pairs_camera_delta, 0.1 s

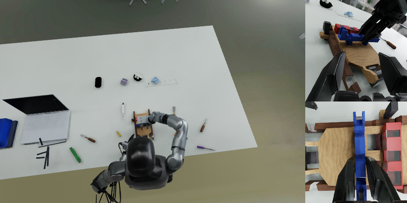R -59 161 1047, -48 41 77, -11 -90 41, 14. L -108 239 1002, 41 -82 41, 86 20 -47, 48. Camera 1083, 0 -38 -93

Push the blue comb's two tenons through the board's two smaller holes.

R: position x=+1 y=+2 z=+7 rotation rx=+0.1 ry=+0.2 rz=+0.1 grip=-14 | L: position x=+0 y=+0 z=+0 rotation rx=-0.1 ry=+0.0 rz=-0.1 grip=+1
